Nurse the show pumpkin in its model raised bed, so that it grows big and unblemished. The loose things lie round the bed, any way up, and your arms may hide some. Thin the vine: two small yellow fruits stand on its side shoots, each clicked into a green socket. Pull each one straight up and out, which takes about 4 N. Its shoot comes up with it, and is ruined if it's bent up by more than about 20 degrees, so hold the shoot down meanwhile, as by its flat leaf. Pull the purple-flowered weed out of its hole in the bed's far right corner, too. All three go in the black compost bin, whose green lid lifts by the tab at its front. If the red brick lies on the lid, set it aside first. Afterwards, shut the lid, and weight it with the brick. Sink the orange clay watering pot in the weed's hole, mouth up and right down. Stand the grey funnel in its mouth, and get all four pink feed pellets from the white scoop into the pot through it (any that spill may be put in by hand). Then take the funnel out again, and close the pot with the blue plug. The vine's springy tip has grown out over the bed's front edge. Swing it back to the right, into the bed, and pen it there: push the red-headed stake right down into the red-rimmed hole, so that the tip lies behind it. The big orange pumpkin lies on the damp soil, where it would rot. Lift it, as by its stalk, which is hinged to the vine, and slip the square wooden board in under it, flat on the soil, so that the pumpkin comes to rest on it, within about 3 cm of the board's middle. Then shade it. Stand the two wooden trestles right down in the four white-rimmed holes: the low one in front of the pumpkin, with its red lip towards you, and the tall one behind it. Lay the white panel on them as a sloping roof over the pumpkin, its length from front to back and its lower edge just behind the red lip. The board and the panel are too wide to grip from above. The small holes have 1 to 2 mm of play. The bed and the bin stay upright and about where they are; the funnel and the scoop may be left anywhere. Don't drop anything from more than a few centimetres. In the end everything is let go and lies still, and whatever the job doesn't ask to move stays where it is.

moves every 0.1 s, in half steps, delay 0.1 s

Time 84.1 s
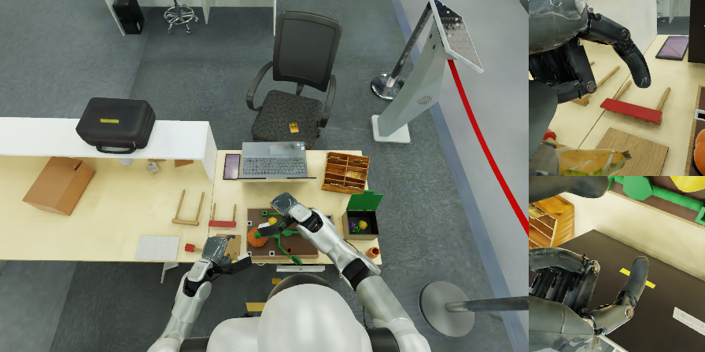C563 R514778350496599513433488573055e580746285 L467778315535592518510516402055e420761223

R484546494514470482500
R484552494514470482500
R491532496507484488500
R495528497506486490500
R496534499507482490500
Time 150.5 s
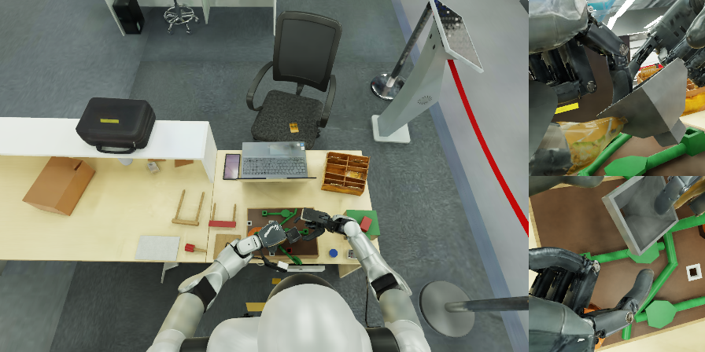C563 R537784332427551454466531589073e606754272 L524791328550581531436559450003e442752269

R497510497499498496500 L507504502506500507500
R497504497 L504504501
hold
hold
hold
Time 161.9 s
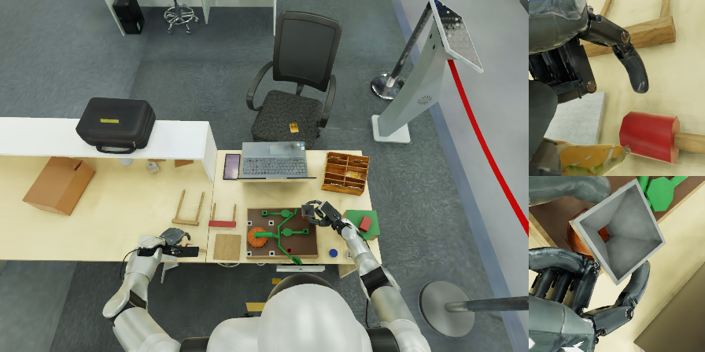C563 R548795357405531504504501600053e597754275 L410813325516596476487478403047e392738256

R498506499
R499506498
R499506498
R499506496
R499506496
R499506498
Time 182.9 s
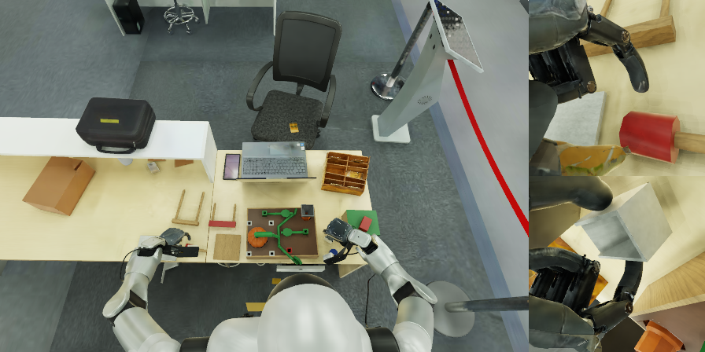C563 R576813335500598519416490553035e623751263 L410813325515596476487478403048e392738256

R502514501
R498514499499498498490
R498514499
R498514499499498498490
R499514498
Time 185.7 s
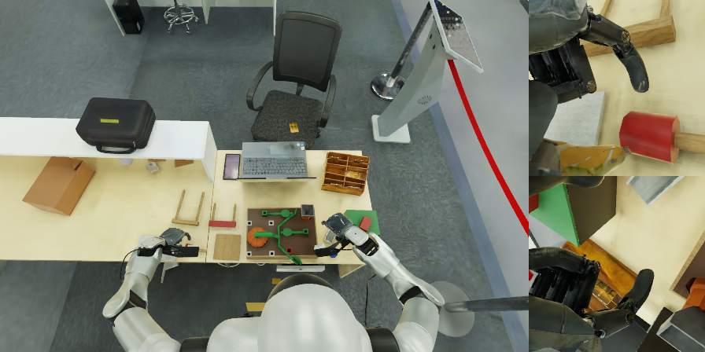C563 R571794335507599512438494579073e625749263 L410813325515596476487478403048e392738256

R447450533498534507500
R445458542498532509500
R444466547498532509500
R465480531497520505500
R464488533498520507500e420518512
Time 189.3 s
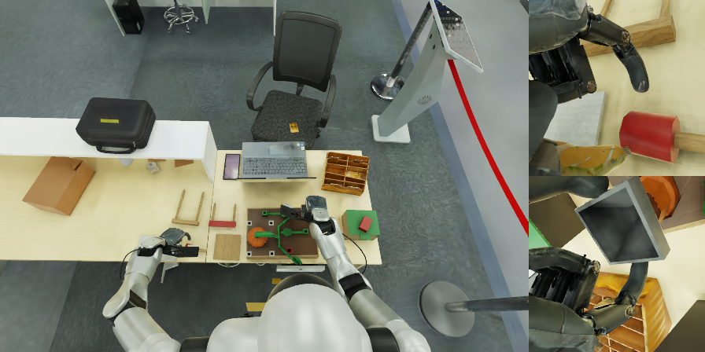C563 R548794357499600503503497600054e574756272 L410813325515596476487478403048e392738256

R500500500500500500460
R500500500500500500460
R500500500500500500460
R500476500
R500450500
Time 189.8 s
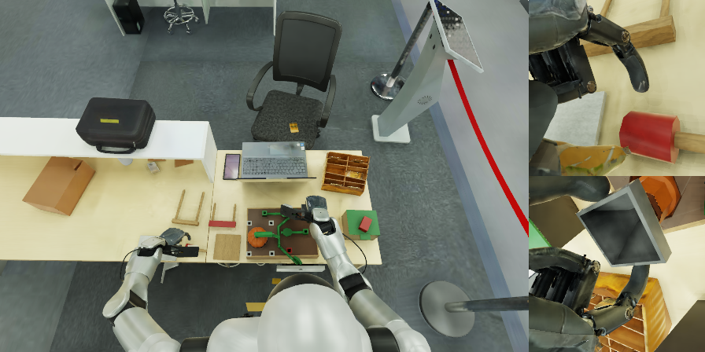C563 R548793357500600503503497600054e575756272 L410813325515596476487478403048e392738256

R499462502
R497486503
hold
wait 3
R506486498
R510470499
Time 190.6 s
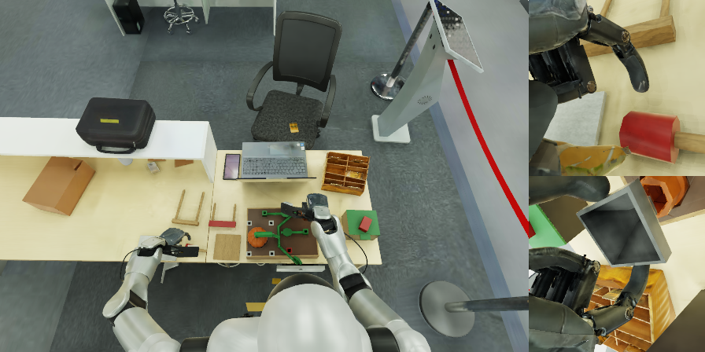C563 R549787357500600503503497600054e575756272 L410813325515596476487478403048e392738256

R527480499
R541496497
R554520493
R560534492
R558536492e526514482
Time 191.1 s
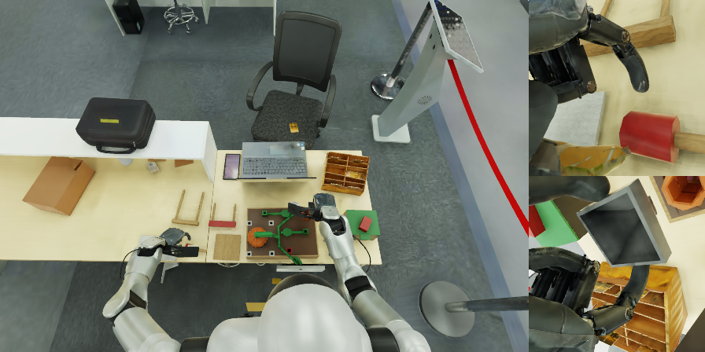C563 R557786356499600503503497600054e579758271 L410813325515596476487478403048e392738256

R554540493498502499490e522512483
R550546492
R552546492
R546548493
R538550494
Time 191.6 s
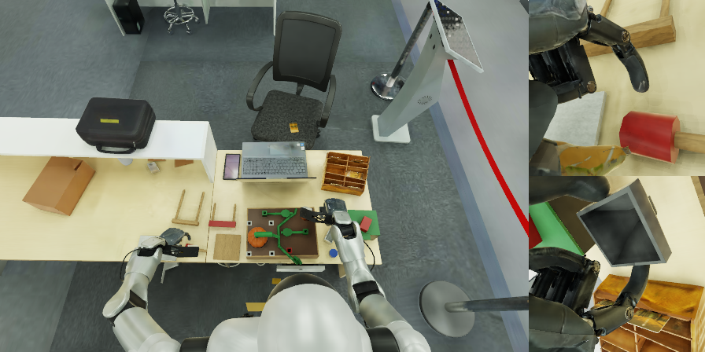C563 R570797355499600503504498600054e587760267 L410813325515596476487478403048e392738256

R529546494
R520530497
R512524499
R506526498
R504526499
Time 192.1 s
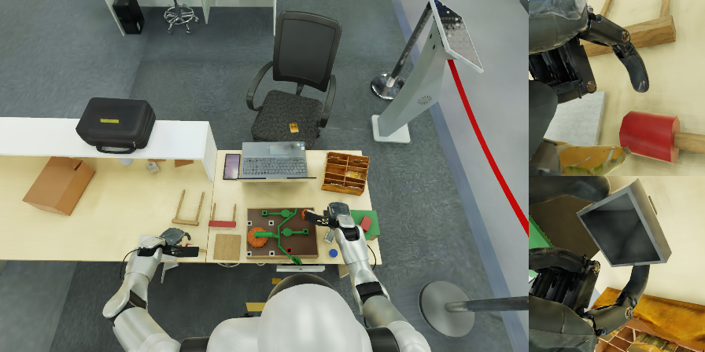C563 R575806354499600502504498600054e590761266 L410813325515596476487478403048e392738256

R504520499
R502516499
R502512499
R500512500
R501512502
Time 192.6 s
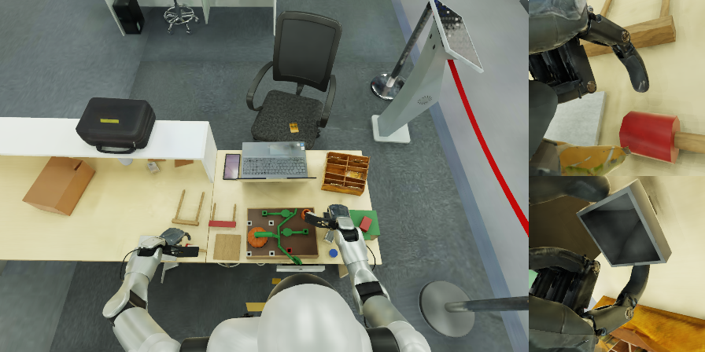C563 R576810354499600502504498600054e590761266 L410813325515596476487478403048e392738256

R501512502e512496505
R501506502e512498505
R506502500
hold
hold
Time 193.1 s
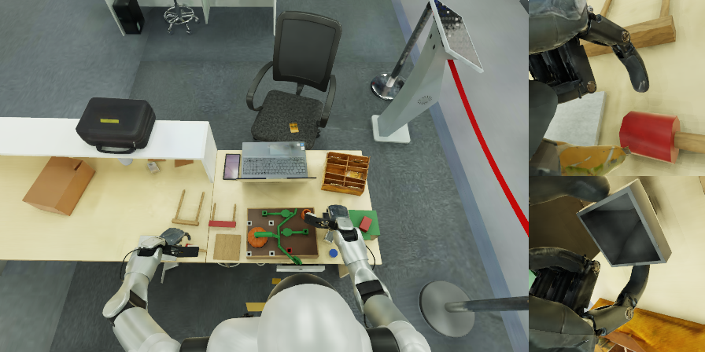C563 R575812354499600502504498600054e591760266 L410813325515596476487478403048e392738256

R502500501500502500529
R502500501500502500529
R502500499500500500519
hold
hold
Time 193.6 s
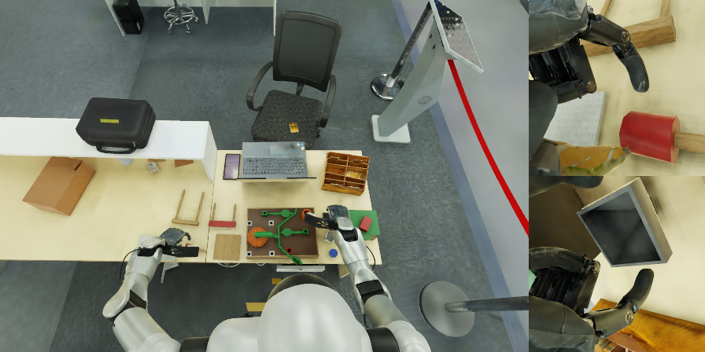C563 R576812354499600502504498600073e591760266 L410813325515596476487478403049e392738256

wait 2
R500462500
R501422498
R504430486504504505500
R505458472504506507500
R508486446502506508500
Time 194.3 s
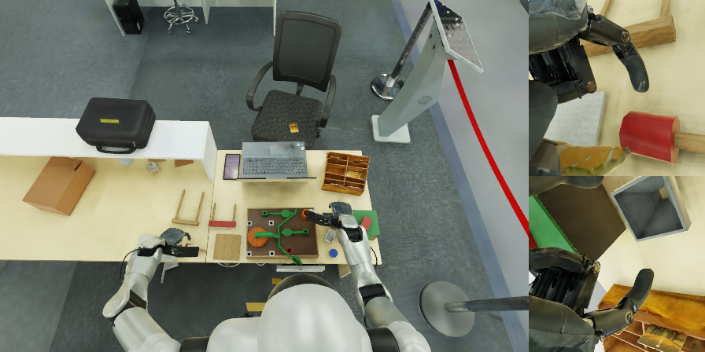C563 R576800352497600503506497600073e592762263 L410813325515596476487478403049e392738256

R508494433502506508500
R508504431500504506500e485524430
R506510434500504506500e482520428
R503518429500504508500
R506522426500504506500
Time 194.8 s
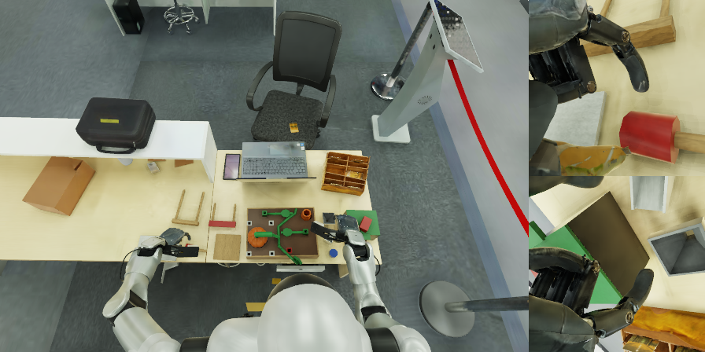C563 R578799336491599505510495599073e591767247 L410813325515596476487478403049e392738256

R504514453
R505520457499504504500
R505524451502504506500
R503530445500502506500
R501522458e490498455
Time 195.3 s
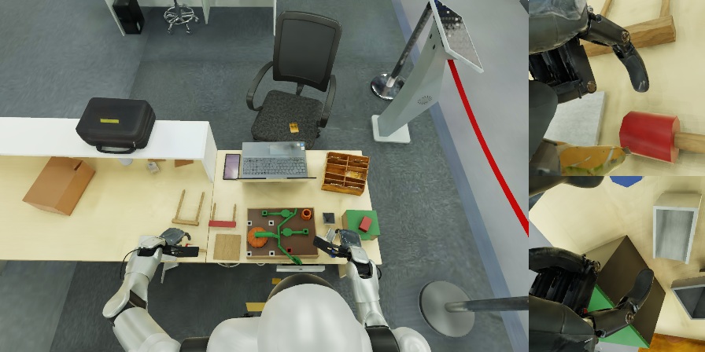C563 R579804323486599507513495599073e592768232 L410813325515596476487478403049e392738256

R503522472501502502500e489498470
R497522482501504504500
R500522485499504504500
R499518490
R500516492
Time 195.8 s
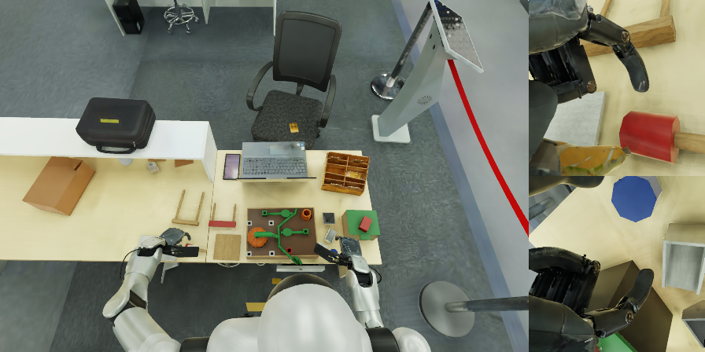C563 R579809317484598508516495599073e591768225 L410813325515596476487478403049e392738256

R498514492501500502500
R498512492501502504500
R498512492
R498512492
R499508496
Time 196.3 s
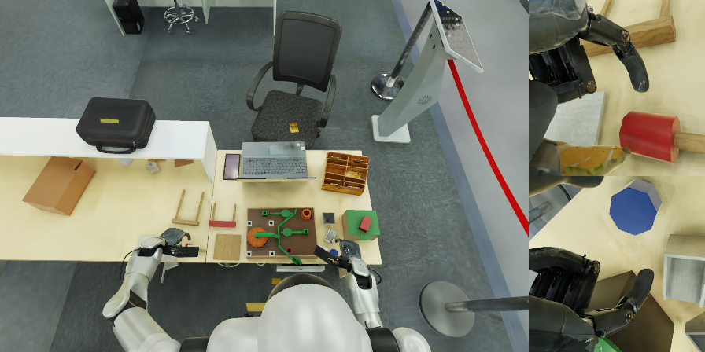C563 R579812316482598509517494598073e591768224 L410813325515596476487478403049e392738256

R499504498
hold
hold
R498510499500498500483
R496518499500498500483
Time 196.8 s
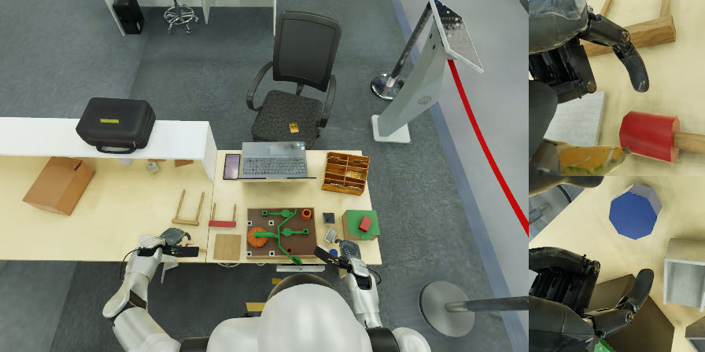C563 R579813315482598509517494598071e591768223 L410813325515596476487478403049e392738256

R496518501498498501493
R496514501
R497510503
R496512501
R496512501500498500500
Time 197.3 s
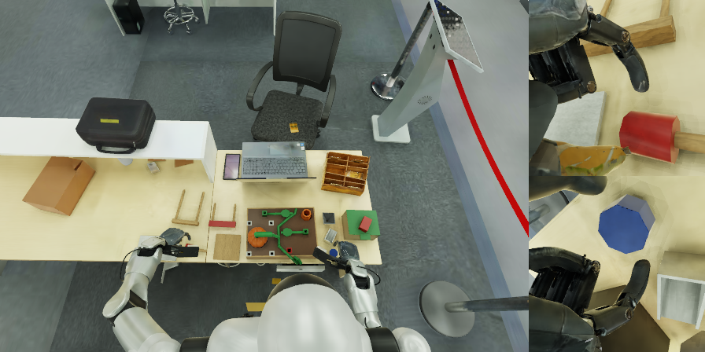C563 R578817315481598507516496599060e591768224 L410813325515596476487478403049e392738256

R496510501e514500504
R499504502e514500504
hold
hold
hold
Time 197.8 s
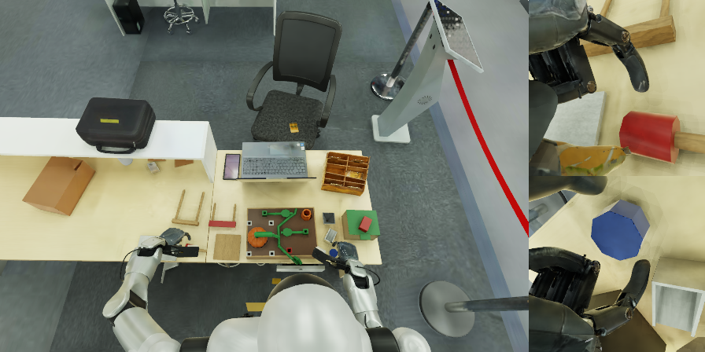C563 R578819315481598507515496599060e592768225 L410813325515596476487478403049e392738256

R501500502500498500460
R500500500500498500460
R500500500500500500470
R498500501500500500470
R500500500500500500470
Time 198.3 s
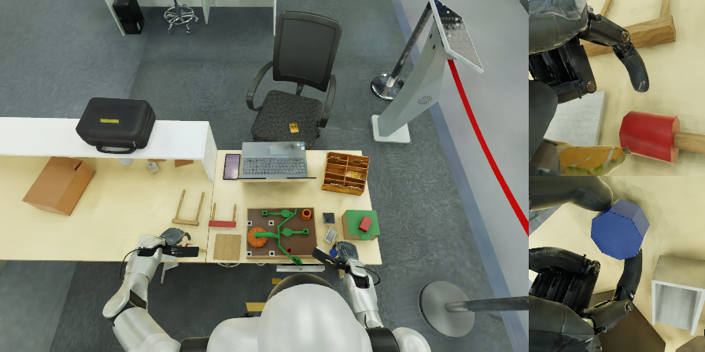C563 R578819315481598507514495599034e592768225 L410813325515596476487478403049e392738256

R500476500
R500450500
R500464500
R502490499
hold
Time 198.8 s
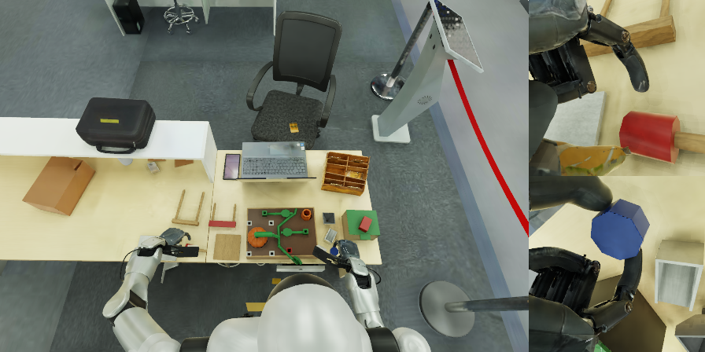C563 R577813315481598508514495599034e592768225 L410813325515596476487478403049e392738256

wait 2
R492478508501496502490
R481456520501494502490
R470454540502494501490
R456464550501494504490
R452468553
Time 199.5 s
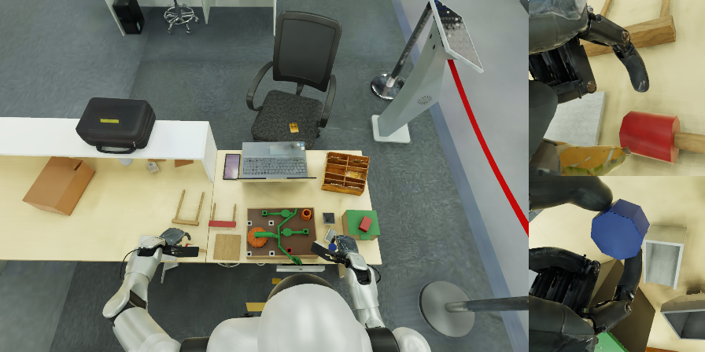C563 R573806320480598506511496599034e591768229 L410813325515596476487478403049e392738256

R470478533
R470480535502496501490
R463478548
R456470558500496500490e461494561
R471480537e471494539
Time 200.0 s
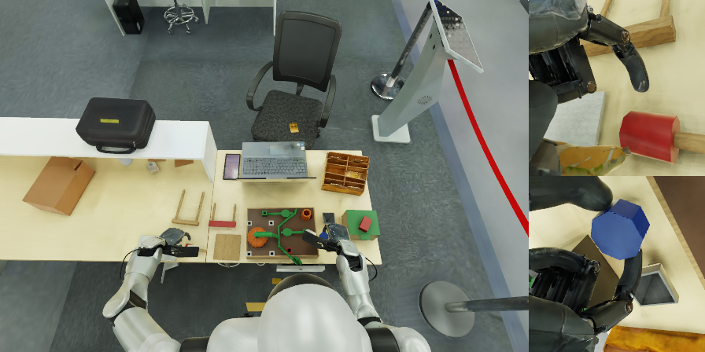C563 R565801329479598506509496600034e586768239 L410813325515596476487478403049e392738256

R471478539
R468476550501498502490
R459466561
R473478539
R476478540502496499490
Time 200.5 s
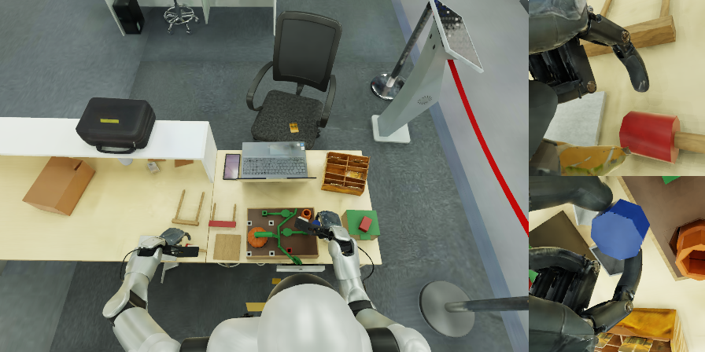C563 R557795342478597505507496600034e579765253 L410813325515596476487478403049e392738256

R473476551
R470468556
R478478539
R484486533502496499490
R486490533
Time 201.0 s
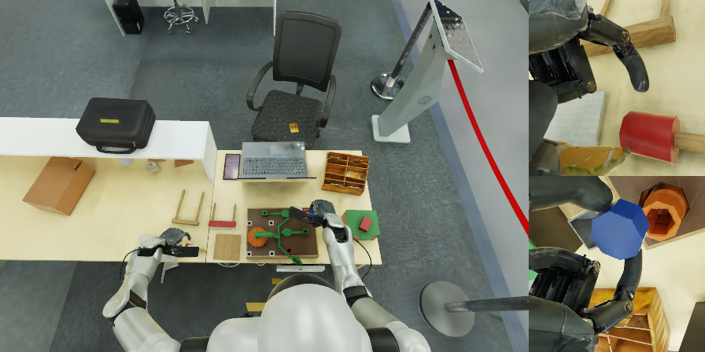C563 R551790353478597505505496600034e576761264 L410813325515596476487478403049e392738256

R489490528
R492504515
R493514506
R497516503
R497512503
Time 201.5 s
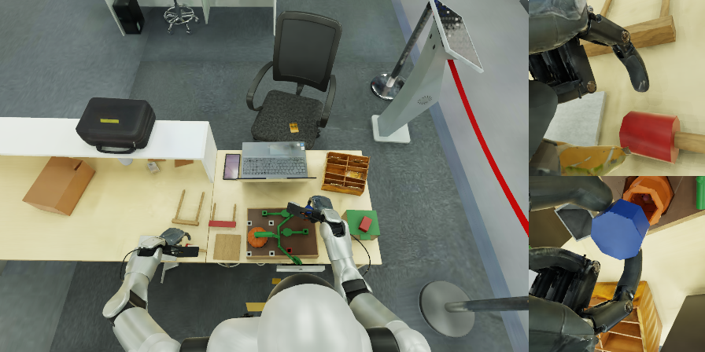C563 R549791357478597505504496600034e575758268 L410813325515596476487478403049e392738256

R497510503501498498490
R499510502e514500504
R499512504e514498506
R503510503
hold
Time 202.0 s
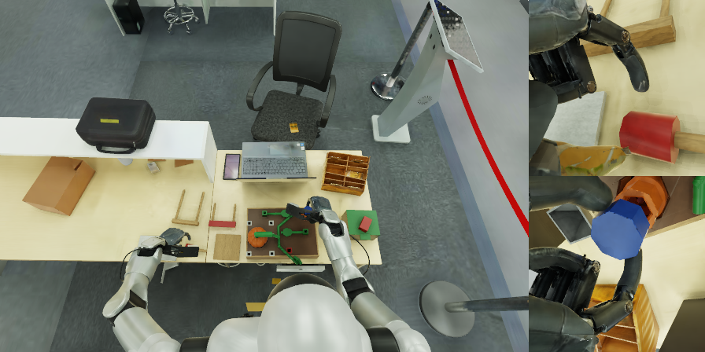C563 R549794358479598505503496600034e577758269 L410813325515596476487478403049e392738256

hold
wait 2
R499506502
R496510501501500498490
R498514501
R500516500
